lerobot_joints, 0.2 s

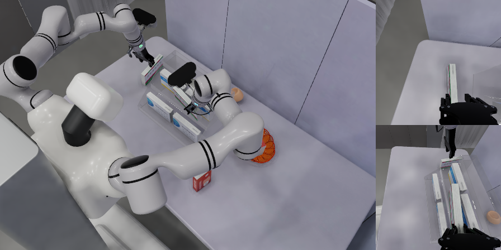R joints 70 73 -141 -89 86 55 -16, 397 -42 207, 22 35 -91, 97 -19 16, 16. L joints -57 -82 126 53 116 70 145, 486 288 120, 26 7 -96, 14 -99 -4, 41. Camera -189 -528 1315, 40 35 -85, 65 -76 -1
{"right_j1.pos": 70.4, "right_j2.pos": 73.4, "right_j3.pos": -140.9, "right_j4.pos": -88.8, "right_j5.pos": 85.9, "right_j6.pos": 55.1, "right_j7.pos": -16.4, "right_grip.pos": 25, "left_j1.pos": -57.1, "left_j2.pos": -81.9, "left_j3.pos": 126.4, "left_j4.pos": 53.5, "left_j5.pos": 116.1, "left_j6.pos": 70.0, "left_j7.pos": 144.9, "left_grip.pos": 64}

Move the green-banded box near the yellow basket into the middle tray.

{"right_j1.pos": 70.3, "right_j2.pos": 75.4, "right_j3.pos": -141.1, "right_j4.pos": -83.6, "right_j5.pos": 88.4, "right_j6.pos": 55.6, "right_j7.pos": -23.8, "right_grip.pos": 17, "left_j1.pos": -57.1, "left_j2.pos": -81.9, "left_j3.pos": 126.4, "left_j4.pos": 53.5, "left_j5.pos": 116.1, "left_j6.pos": 70.0, "left_j7.pos": 144.9, "left_grip.pos": 65}
